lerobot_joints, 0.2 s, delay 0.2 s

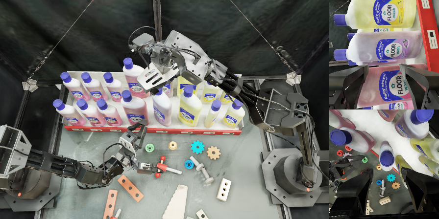R joints -25 32 -56 -6 103 25, 232 -3 276, 14 13 -98, 64 -76 -1, 53. L joints -5 14 45 116 68 -59, 160 57 137, 80 -59 -14, -11 9 -99, 53. Camera -140 -20 875, 44 1 -90, -1 -100 -2
{"right_j1.pos": -24.8, "right_j2.pos": 31.9, "right_j3.pos": -56.0, "right_j4.pos": -6.0, "right_j5.pos": 103.5, "right_j6.pos": 25.3, "right_grip.pos": 98, "left_j1.pos": -4.6, "left_j2.pos": 14.2, "left_j3.pos": 44.7, "left_j4.pos": 116.0, "left_j5.pos": 68.2, "left_j6.pos": -59.3, "left_grip.pos": 98}

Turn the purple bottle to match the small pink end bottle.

{"right_j1.pos": -24.8, "right_j2.pos": 30.5, "right_j3.pos": -51.8, "right_j4.pos": -5.9, "right_j5.pos": 100.7, "right_j6.pos": 25.1, "right_grip.pos": 99, "left_j1.pos": -3.8, "left_j2.pos": 15.9, "left_j3.pos": 41.5, "left_j4.pos": 115.5, "left_j5.pos": 67.3, "left_j6.pos": -58.2, "left_grip.pos": 24}
